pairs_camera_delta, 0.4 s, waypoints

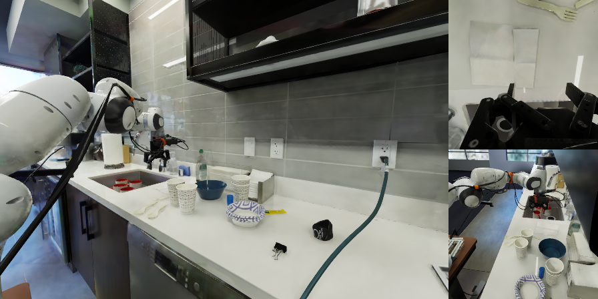R -388 112 1004, 0 99 13, -62 10 -78, 84. Camera 347, 0 -99 -10

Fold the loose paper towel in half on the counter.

position x=+18 y=+40 z=+29 rotation rx=+3.1 ry=+0.4 rz=-3.7 grip=-38
